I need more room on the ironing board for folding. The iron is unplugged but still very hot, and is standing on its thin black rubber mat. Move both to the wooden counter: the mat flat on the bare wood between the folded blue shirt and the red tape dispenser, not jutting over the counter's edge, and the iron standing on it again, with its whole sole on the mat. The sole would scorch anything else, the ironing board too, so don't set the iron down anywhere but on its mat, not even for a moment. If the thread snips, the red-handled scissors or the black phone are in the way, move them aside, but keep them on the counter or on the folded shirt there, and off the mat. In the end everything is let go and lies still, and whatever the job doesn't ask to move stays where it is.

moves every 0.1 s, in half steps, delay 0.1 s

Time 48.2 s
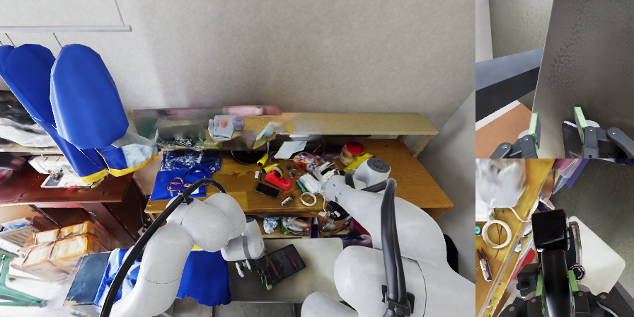C546 R620718380508599515558508419031e569605271 L533796317528577443468563570049e468643323

L524502504498494500500
L524502502500492500500
L528502502500490500500
L530502502500490500500
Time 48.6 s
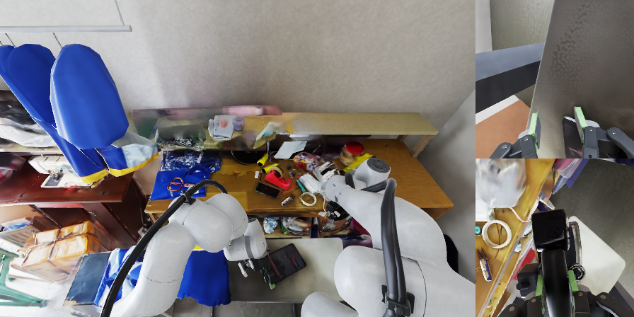C546 R620718380508599515558508419031e569605271 L538796318530577444464564568049e469644324

L528504504500490500500
L528504504500490500500
L528502504500490500500
L529502506502490498500
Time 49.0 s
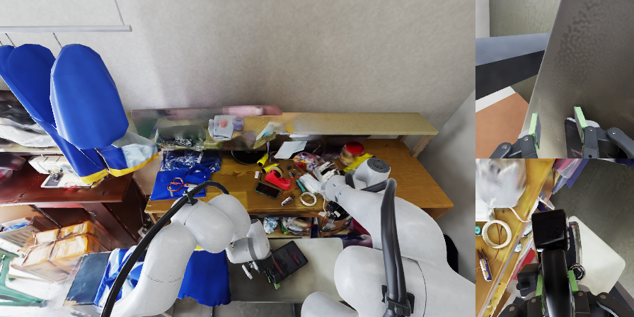C546 R620718380508599515558508419031e569605271 L543796318534577446459564565049e470645324

L529504506502490498500
L529504506500490500500
L529502506500490500500
L529502508500490500500
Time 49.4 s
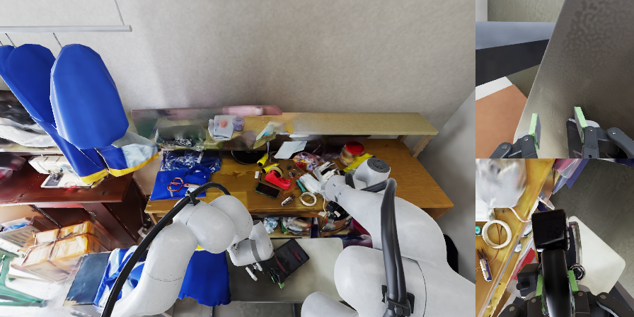C546 R620718380508599515558508419031e569605271 L548796319538577448455564562049e471646324

L529502506500490500500
L529504508500490500500
L527502510502490500500
L527502508502490500500
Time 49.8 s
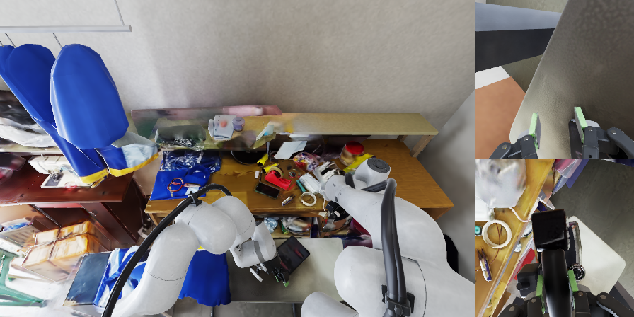C546 R620718380508599515558508419031e569605271 L554796320541577452450564559049e472648324

L527502508500490500500
L527504510500490498500
L527504512500490498500
L500500500500500500500
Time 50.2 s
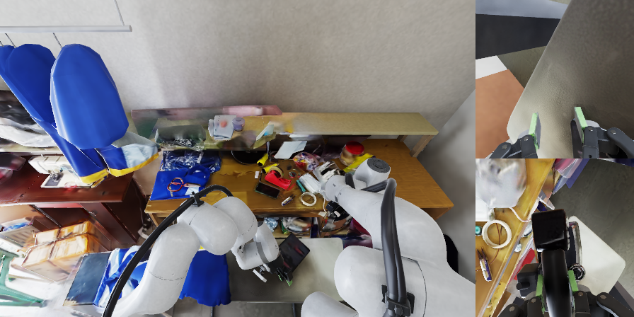C546 R620718380508599515558508419031e569605271 L557795321544577454447564555049e473648324

L500500500500500500500
L494502498
hold
hold
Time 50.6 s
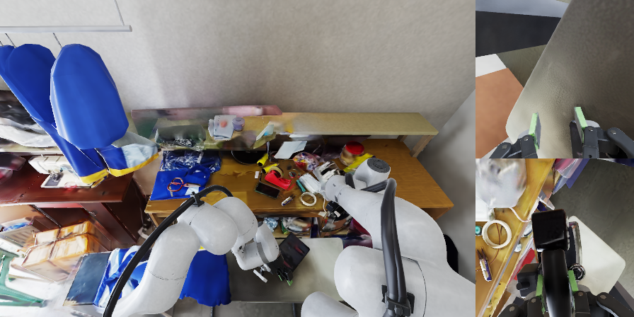C546 R620718380508599515558508419031e569605271 L557796321544577454447564556049e473648324

hold
L492498503
L487496507500496500500
L481496508
L488498503
L492502503
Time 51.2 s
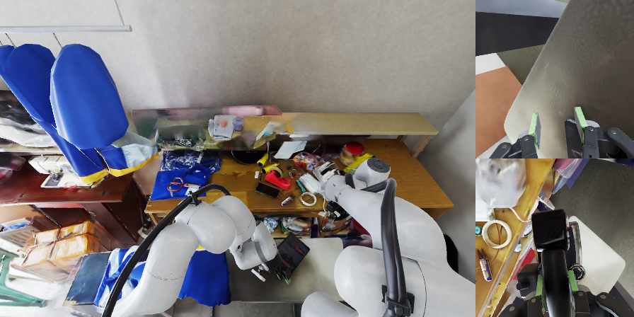C546 R620718380508599515558508419031e569605271 L554795322545577454446564555049e471647324

L492504505500498498500
L492508505
L496512500
L502510498
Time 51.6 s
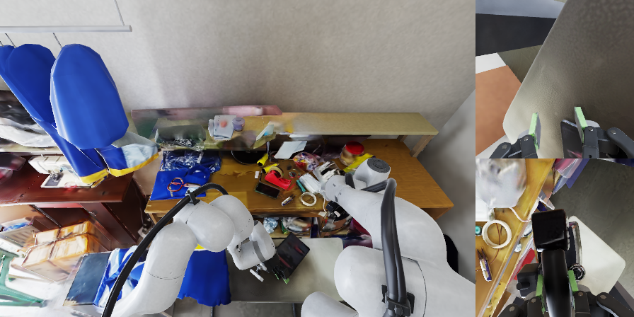C546 R620718380508599515558508419031e569605271 L553796323546576455446564554049e470648325

L504506500
L502506500
L500506500
L500506500
L500506500
L500506500
L500506500
L500506500
L500506500
L500506500
L500506500
L500506500
L500502500
L500500500
L502500502
L504500504
L511500509
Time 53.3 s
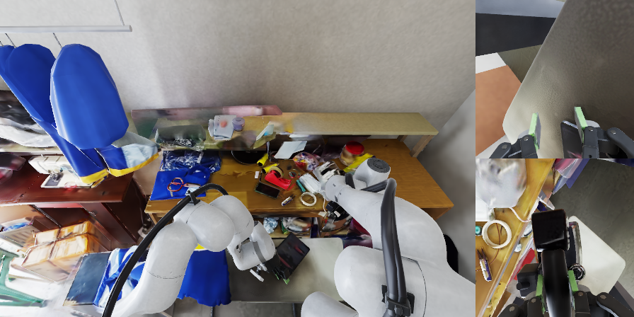C546 R620718380508599515558508419031e569605271 L554796323546576455446564554049e471648325

L515500513
L519502513500496502500
L519502511500492502500
L521502512502492500500
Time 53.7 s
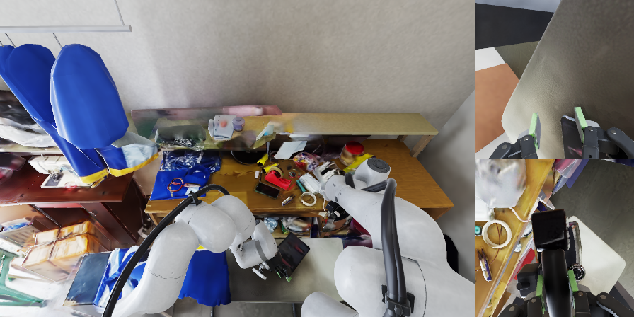C546 R620718380508599515558508419031e569605271 L557796325546577456444564552049e472649325

L523500512500492498500
L521500512500492500500
L521502510500492500500
L515474515500492498500
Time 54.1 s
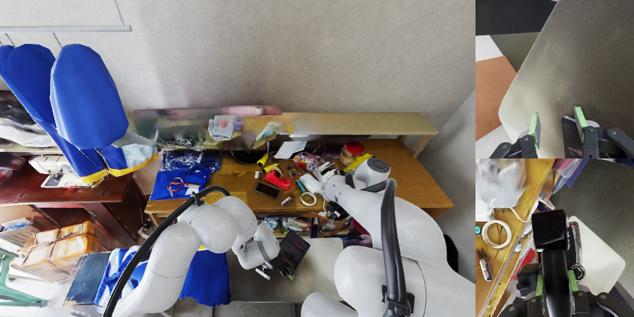C546 R620718380508599515558508419031e569605271 L561796327549577459441564549049e472649325

L508448519500494498500
L499448536498490494500
L494472545495484492500
L497502558495480490500
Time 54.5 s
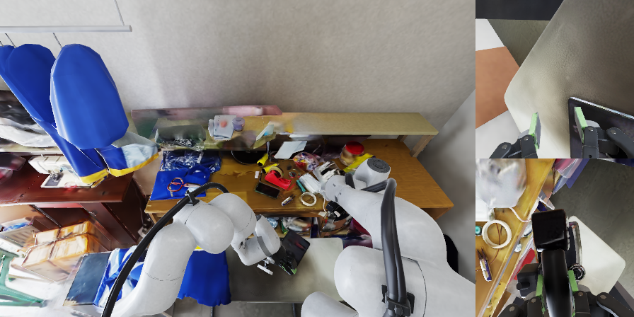C546 R620718380508599515558508419031e569605271 L562788334555575462439567543049e469646325

L501504566497480490500
L507502568497480490500
L503504564497480490500
L501506566497480488500
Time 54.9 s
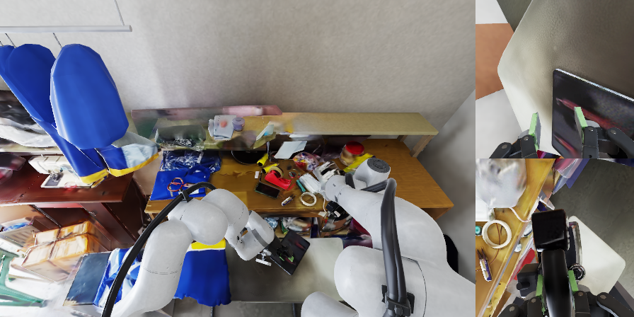C546 R620718380508599515558508419031e569605271 L562789348565570470438572532049e464651330

L501504566497480488500
L503502568495480488500e483526517
L505502566495480490500e489526515
L505504568497480490500
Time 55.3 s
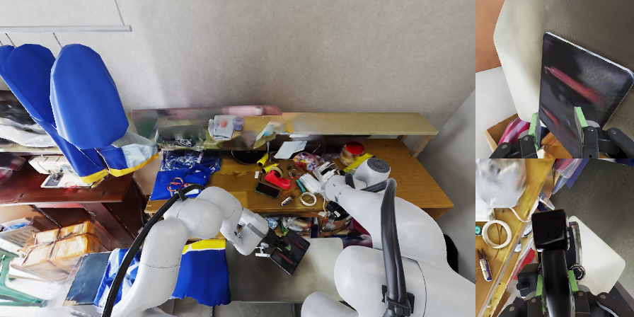C546 R620718380508599515558508419031e569605271 L562790363574564478439577519049e459657335

L501506566497478490500
L499502540497488492500
L503502532500492494500
L505502536498492496500
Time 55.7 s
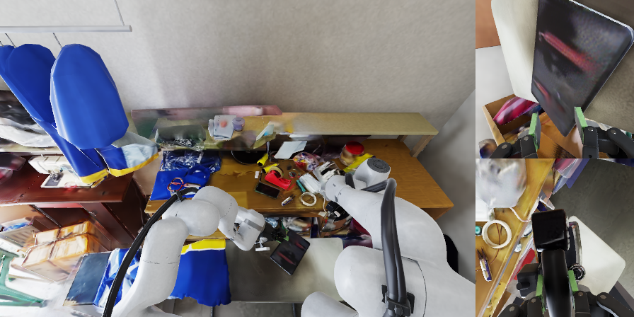C546 R620718380508599515558508419032e569605271 L562791372579560485442580512049e457662337

L502508544500490496500
L500506524
L501504516
L503504518
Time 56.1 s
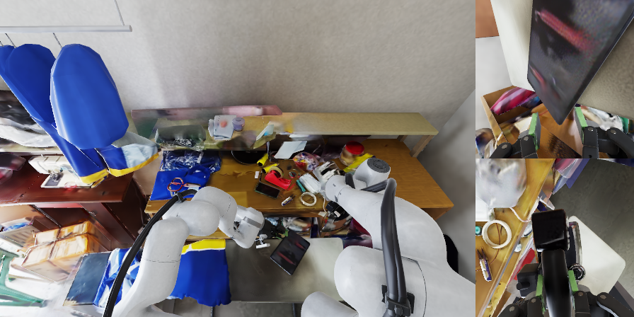C546 R620718380508599515558508419032e569605271 L562792379581558489442581509049e457665338

L502510522
L501510516
L501506514
L501504514498500498500
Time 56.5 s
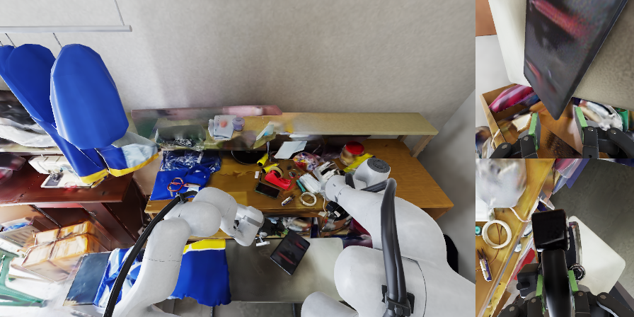C546 R620718380508599515558508419032e569605271 L562794382581558489442581509049e457668339

L501504514
L501506512
L501502508
hold
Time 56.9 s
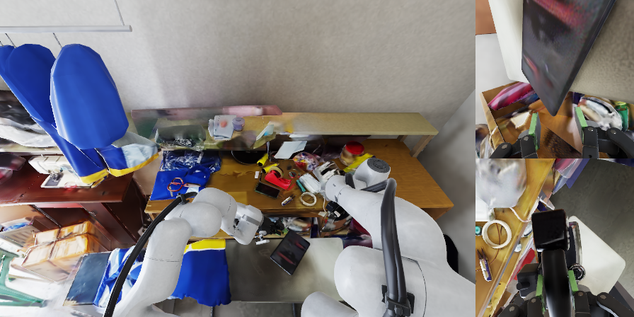C546 R620718380508599515558508419032e569605271 L562795384581557489443582508049e458669339

hold
hold
L514510497
L528520496
L524516498
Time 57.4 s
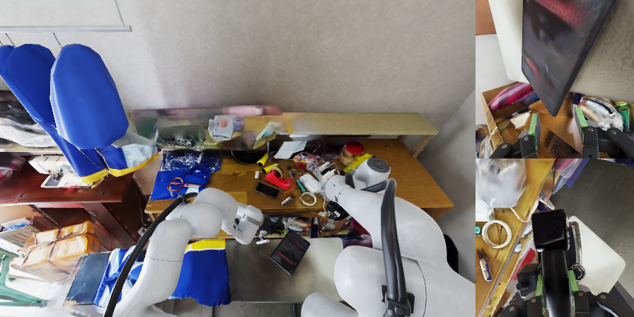C546 R620718380508599515558508419032e569605271 L565796384581557488444582508049e459671339

L518512503
L514508501
L520516496
L514510499
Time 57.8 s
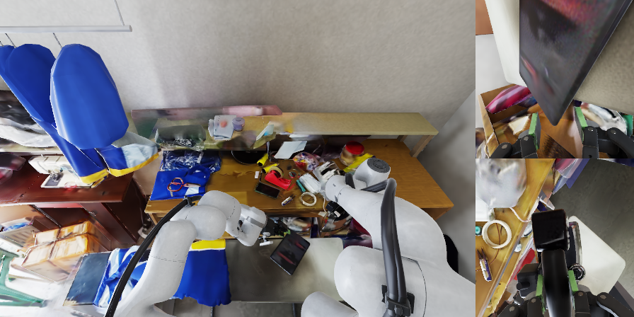C546 R620718380508599515558508419032e569605271 L569799383581557488443582508049e462674339

L508506503
L508504501
L512508499
L514510499502500502500
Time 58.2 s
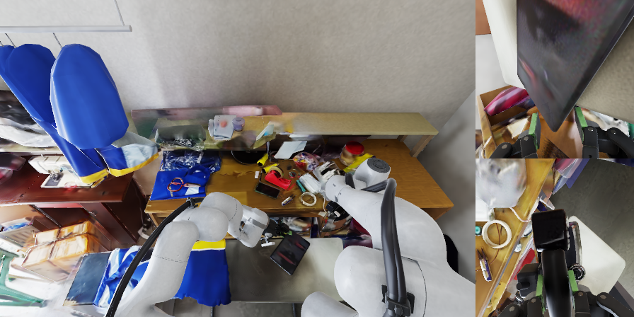C546 R620718380508599515558508419032e569605271 L571800383581557488443582508049e464676338

L512510501
L510506499
L504504502
hold
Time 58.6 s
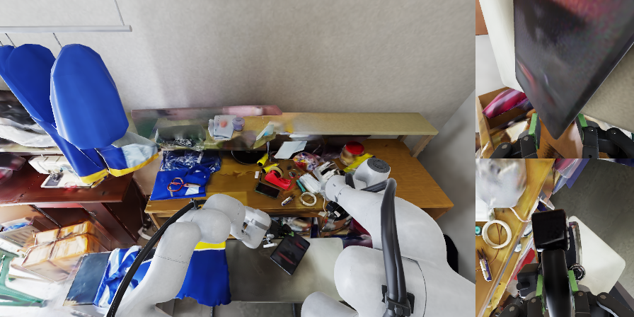C546 R620718380508599515558508419032e569605271 L573802383581558489443581509049e465678338

hold
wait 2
L500500500500500500460
L500500500500500500460
L500500500500500500460
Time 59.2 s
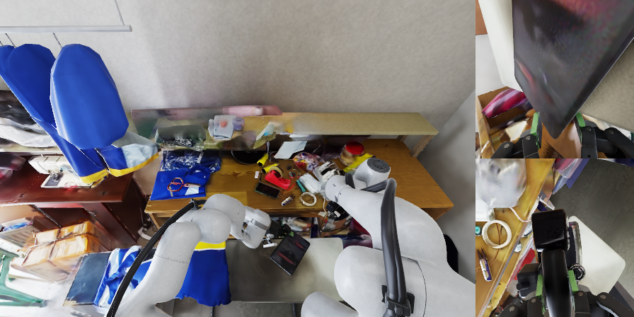C546 R620718380508599515558508419032e569605271 L573802383581558489443581509036e465678338

L500498500500498500464
L498498500500498500473
L498504496500500502475
L498504496500500502476
